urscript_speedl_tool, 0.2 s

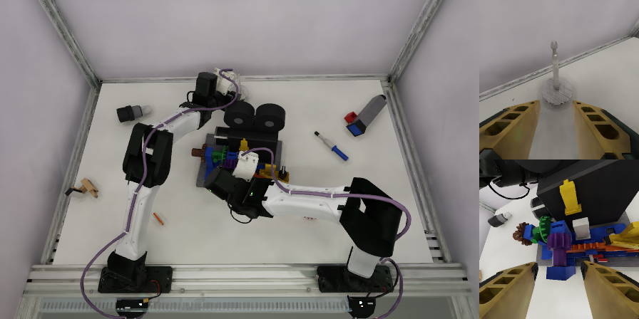R -35 844 429, -16 65 74, 92 37 -13, 58. L -49 876 772, 44 49 75, 86 1 -51, 44. Camera 966, -2 87 49, 100 2 0

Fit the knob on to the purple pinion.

speedl(in_tool([0.000, 0.000, 0.000, 0.01, -0.01, 0.00]), a=5) # right
rq_move(94) # right
speedl(in_tool([-0.014, -0.002, 0.020, 0.04, -0.09, -0.06]), a=5) # left
rq_move(136) # left
